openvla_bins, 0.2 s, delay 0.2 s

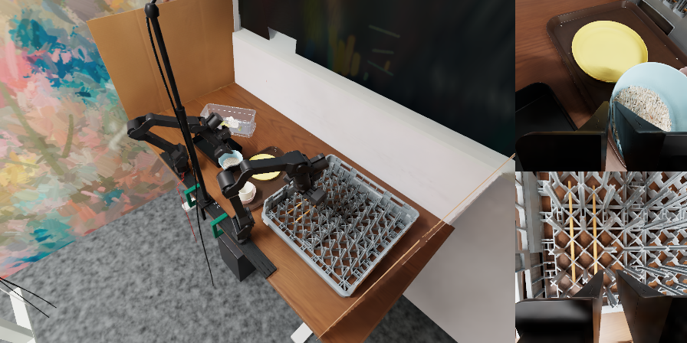R 205 102 1143, 28 56 78, 63 50 -59, 13. L -136 -102 1403, 68 52 52, 8 65 -76, 4. Camera 1100, 0 -67 -75

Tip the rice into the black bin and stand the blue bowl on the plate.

128 128 128 128 128 128 38 116 96 142 177 122 117 0
